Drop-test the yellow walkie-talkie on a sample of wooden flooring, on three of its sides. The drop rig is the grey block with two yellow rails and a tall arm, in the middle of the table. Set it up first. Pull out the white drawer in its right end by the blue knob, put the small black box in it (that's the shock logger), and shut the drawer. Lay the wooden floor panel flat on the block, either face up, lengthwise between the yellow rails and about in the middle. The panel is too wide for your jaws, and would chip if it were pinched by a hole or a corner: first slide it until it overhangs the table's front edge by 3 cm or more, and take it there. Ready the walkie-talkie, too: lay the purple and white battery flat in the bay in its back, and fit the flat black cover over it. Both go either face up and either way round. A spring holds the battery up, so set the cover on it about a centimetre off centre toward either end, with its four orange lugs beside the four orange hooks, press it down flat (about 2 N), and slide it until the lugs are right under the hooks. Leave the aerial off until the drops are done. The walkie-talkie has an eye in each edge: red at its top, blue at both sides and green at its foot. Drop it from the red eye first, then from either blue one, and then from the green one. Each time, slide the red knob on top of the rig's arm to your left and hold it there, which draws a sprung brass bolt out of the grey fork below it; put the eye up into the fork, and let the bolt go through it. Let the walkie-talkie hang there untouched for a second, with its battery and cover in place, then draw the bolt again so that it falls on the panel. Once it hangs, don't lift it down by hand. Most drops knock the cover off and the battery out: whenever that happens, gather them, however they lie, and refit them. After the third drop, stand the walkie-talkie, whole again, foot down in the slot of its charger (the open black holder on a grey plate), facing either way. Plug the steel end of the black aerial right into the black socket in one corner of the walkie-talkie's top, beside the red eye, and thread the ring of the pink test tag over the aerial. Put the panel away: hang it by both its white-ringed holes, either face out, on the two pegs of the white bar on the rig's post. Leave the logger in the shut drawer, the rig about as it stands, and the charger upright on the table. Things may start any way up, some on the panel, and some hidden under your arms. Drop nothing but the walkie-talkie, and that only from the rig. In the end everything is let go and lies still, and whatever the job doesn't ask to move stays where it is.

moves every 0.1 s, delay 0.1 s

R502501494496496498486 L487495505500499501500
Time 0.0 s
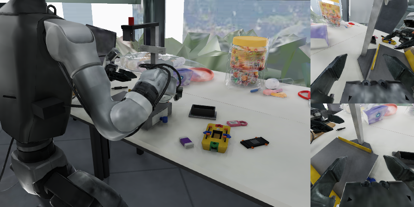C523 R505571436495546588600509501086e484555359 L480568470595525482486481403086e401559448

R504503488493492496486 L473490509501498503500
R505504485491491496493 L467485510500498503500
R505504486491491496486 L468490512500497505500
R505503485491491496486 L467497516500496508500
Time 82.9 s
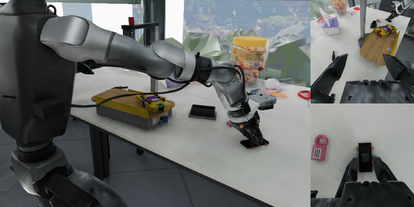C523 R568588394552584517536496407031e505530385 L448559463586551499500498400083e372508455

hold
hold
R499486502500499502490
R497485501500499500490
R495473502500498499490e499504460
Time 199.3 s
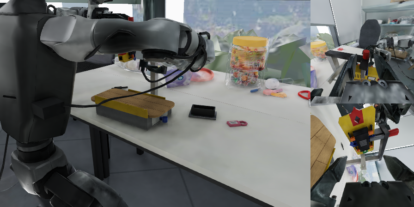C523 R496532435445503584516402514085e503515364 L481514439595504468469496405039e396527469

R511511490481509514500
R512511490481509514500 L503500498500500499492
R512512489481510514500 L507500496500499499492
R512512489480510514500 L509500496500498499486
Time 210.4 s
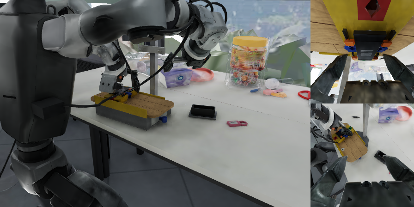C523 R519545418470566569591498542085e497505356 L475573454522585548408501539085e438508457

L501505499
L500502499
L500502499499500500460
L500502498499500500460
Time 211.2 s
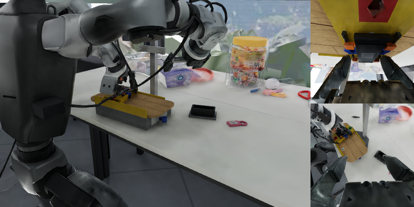C523 R519545418470566569591498542085e497505356 L475574455522585549408502539064e439509457

L499501499
L499501499
L499501499
L499501499
hold
R491489505503497502484 L498497499500501500490
R481479511506495504484 L496492499
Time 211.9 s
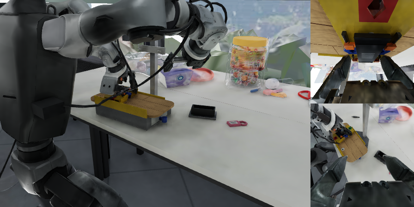C523 R518544418469566569591498542082e497505356 L475574455522585549408501539064e439508457

R473470516508493505491 L495488500500501499490
R479478512506494504500 L497488501
R479479511506494504483 L499487502501500497490
R477476513507493505484 L499485502501500497490
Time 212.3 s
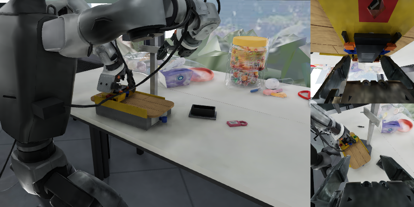C523 R511537422462559571588499548066e497504355 L474572454522585547409502541064e437507458

R472470516508492506491 L498482503501501497490
R479478511506494505500 L499486502501500497490
R478479511506494505490 L498487503502503494490
R476476513507493505490 L497486504504506490490
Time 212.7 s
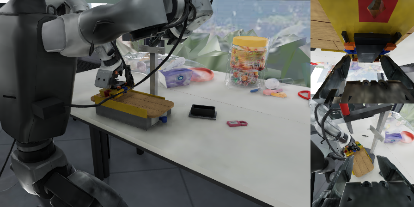C523 R504529427454551573584499554051e497504356 L472569454524585547409503542064e435504459

R472470516508492505494 L497482506505508487490
R480479512506495504500 L499486504504506490490
R480479511506495505500 L500487504504506490490
R477475513507494505500 L500486505504508488490
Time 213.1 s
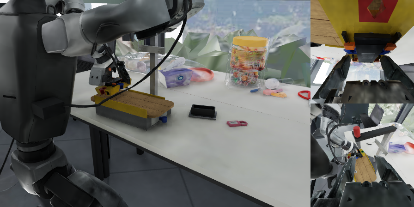C523 R496521431446542572580499560043e498504358 L470565455536580547413510548064e432502460

R472470516508492505500 L498483506504509486490
R479478511505494504500 L498487504503507490490
R489489505502497503500 L498485503504508488490
R497496501 L498482504505511484490
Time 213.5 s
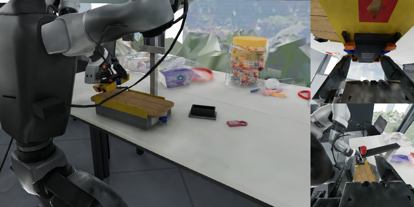C523 R489513436438534571575499566043e499503360 L469562457549574546420518557064e428500462

R498498501 L498479504506513480490
R499499501 L498481502506514480490e486506510
R499499501 L501481499505515480490
L501481497506515480490
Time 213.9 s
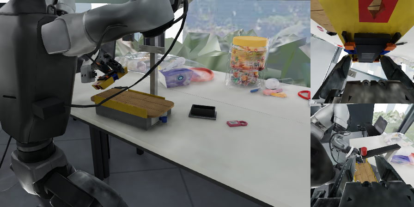C523 R488512436438534571575499566043e499503361 L468557458569559542434529569064e424501464

L503481495506515480490
L504481494507516480490
L505480492507517480490
L505481491506517480490
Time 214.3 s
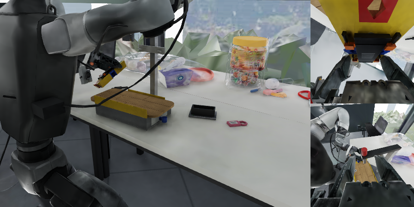C523 R488512436438534571575499566043e499503361 L469553458586540533453536580064e413507470

L505481490506517480490
L505481490506516480490e478515503
L505481491505515479490e479517502
L507480490506515479490
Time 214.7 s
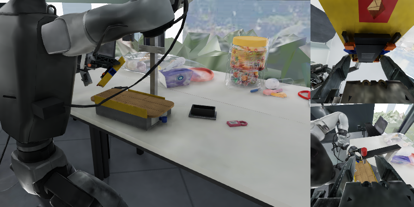C523 R488512436438533571575499566043e499503361 L470550456596519518476538589064e406513471

L509478488506517478490
L508477490505516478490
L507479491505515478490e495517499
L506479492505514478490e495520499
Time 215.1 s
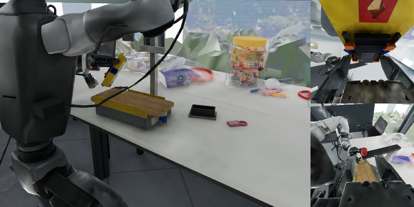C523 R488512436438533571575499566043e499503361 L472546452600498500501535594064e404519471

L508479491505514478490
L511479490506514478490
L512481490505513478490
L512483492505512478490
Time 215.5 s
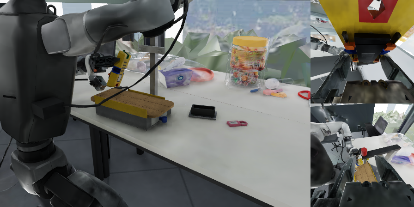C523 R488512436438533571575499566043e499503361 L476543447595476480526527593064e406526470

L512484492504511480490
L511485495504509482490e511519493
L509486497503507485490e507517493
L506488501502503489490
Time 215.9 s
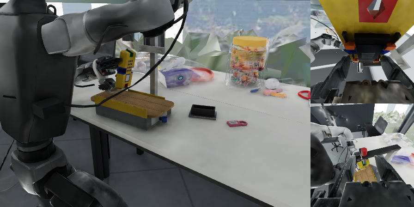C523 R488512436438533571575499566043e499503361 L480541442584460464545516588064e412533468

L506488499502503491490
L505489499502503491490
L506490497501504491490
L506491499501503491490
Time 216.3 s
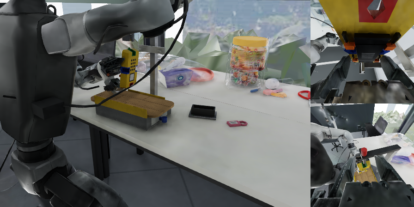C523 R488512436438533571575499566043e499503361 L482540441578454458551510585064e414537466

L506491499502503491490
L505490500502502492490e503509494
L503491502501500494490e500506497
L501491502501500495490
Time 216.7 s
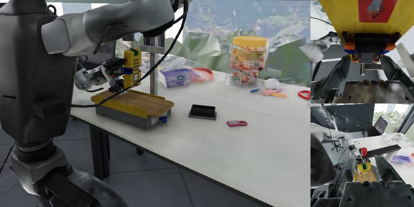C523 R488512436438533571575499566043e499503361 L484540440574449455554506584064e416540464

L499490500501501496490
L499492500500500497490
L499492501
L499492500500500497490
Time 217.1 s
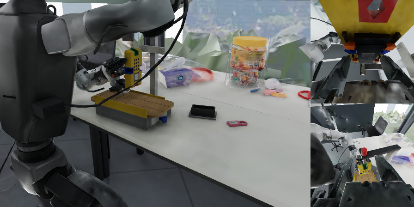C523 R488512436438533571575499566043e499503361 L484539440573449454555504583064e416541464

L499493500
L500494501
L500496501
hold
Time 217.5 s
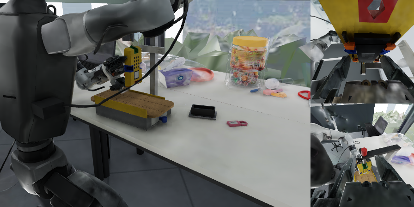C523 R488512436438533571575499566043e499503361 L484538440572448454556503583064e416541464

hold
hold
hold
R498502502501500500464 L501498499
R496504504501500500464 L501496498500499500490
